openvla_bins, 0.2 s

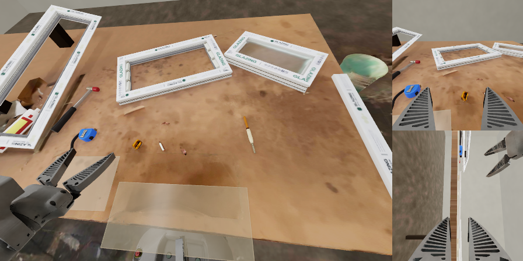R -44 332 427, -15 -86 48, -10 -47 -88, 41. L -302 70 419, 17 -56 81, 98 7 -16, 119. Base. Camera 531, -10 -47 -88

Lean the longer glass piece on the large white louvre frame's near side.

127 127 128 128 128 128 89 128 128 128 128 128 128 253 128 128 128
